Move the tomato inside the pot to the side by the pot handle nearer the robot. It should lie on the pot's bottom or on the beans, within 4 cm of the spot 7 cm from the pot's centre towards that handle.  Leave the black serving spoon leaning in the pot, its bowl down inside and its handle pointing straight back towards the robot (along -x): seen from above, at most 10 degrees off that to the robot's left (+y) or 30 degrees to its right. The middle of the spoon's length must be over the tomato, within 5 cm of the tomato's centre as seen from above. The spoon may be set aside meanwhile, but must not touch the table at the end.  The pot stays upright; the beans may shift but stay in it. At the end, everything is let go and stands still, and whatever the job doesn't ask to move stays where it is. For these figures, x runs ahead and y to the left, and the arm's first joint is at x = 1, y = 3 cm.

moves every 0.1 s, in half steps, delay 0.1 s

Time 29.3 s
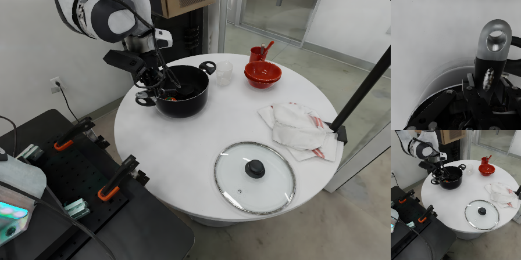C550 R458614389500600498417501556028e425453342

R500512494504492500524
R500506494504494501524
R500504494504494501524
R502502494504494501517
R501500496504494500508
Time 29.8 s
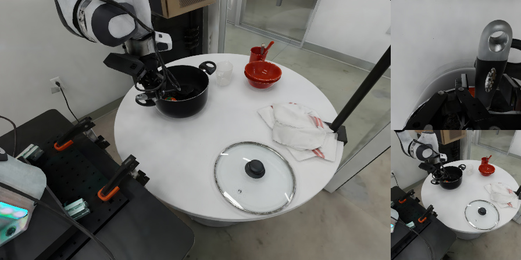C550 R457615388500600498417501556048e426454342

R501500496504494500500
R500500496503494499500
R498500493
R498500495
hold
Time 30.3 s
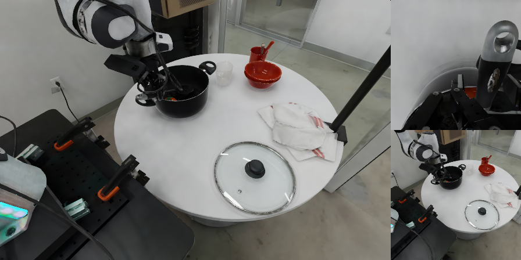C550 R458616388500600500415500553052e427454342

hold
hold
R502478501500502500536
R502460501500502500536
R500428500500502500533
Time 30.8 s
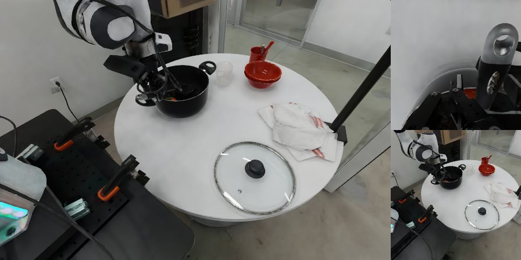C550 R458615388501600500415500553063e427452340

R499400497499502502524
R497378492497502501515
R491366490497500501507
R488398487
R485434483
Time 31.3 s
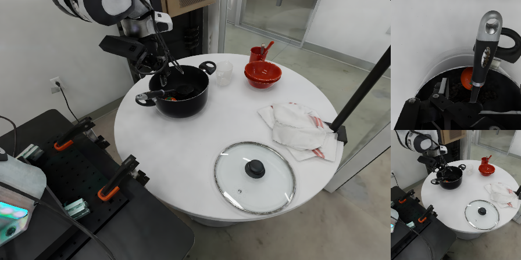C550 R459600390501600502414499552087e423445333

R486468482493504502500
R490488483493504502500
R492494488493504502500
R494494493496504500500
R496492499
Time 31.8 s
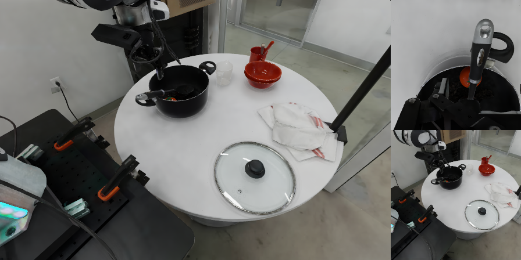C550 R458595388500600501414499552087e420440328

R498492499
R500494500
hold
hold
hold
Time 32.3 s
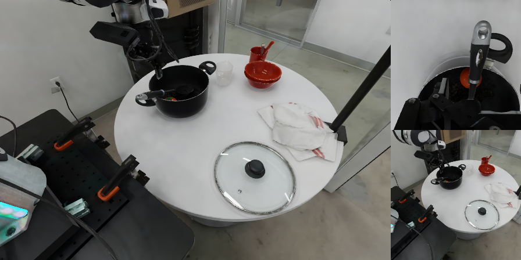C550 R457594388500600500415500553087e420440327

hold
hold
hold
hold
hold
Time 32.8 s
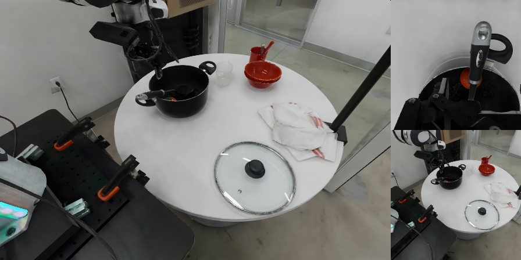C550 R457594388500600500415500553087e420440327

hold
hold
hold
hold
hold
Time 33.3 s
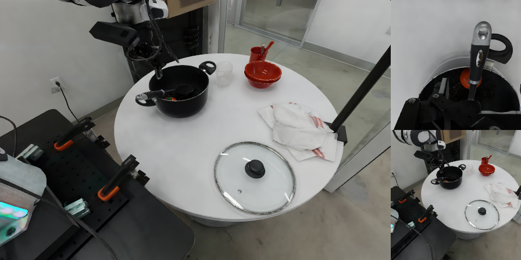C550 R457594388500600500415500553087e420440327

hold
hold
hold
hold
hold
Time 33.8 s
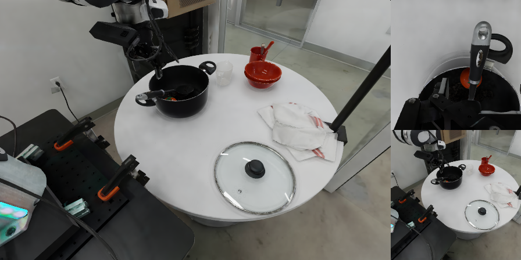C550 R457594388500600500415500553087e420440327

done
